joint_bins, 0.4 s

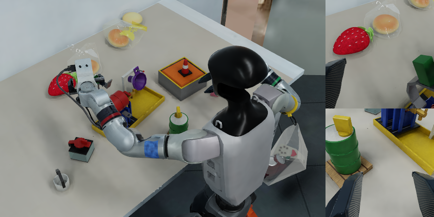R joints -6 -52 -21 -21 36 31 74, 249 -147 140, 34 88 -32, 93 -36 0, 46. L joints -72 47 -18 35 -39 45 -28, 486 172 207, 80 -46 -38, -49 -87 1, 82. Camera -424 649 1089, 52 -47 -72, -67 -74 0

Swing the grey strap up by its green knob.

105 122 147 134 133 131 130 143 126 126 128 133 129 125 128 255
